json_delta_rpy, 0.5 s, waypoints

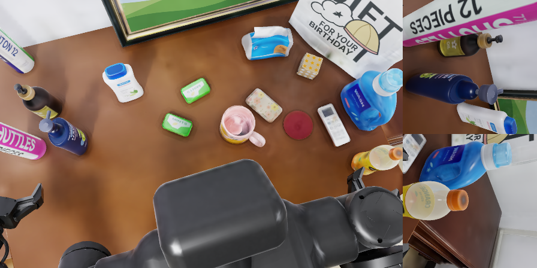R 33 -435 175, 58 -70 -42, -77 -64 0, 89. L 265 424 205, 75 -32 -58, -40 -92 0, 107. Camera 85 14 1060, 20 -5 -98, -26 -97 0

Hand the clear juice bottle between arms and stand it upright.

{"right": {"position": {"x": 48.0, "y": -53.8, "z": -36.6}, "rotation": {"roll": 0.2, "pitch": 0.3, "yaw": 0.4}}}
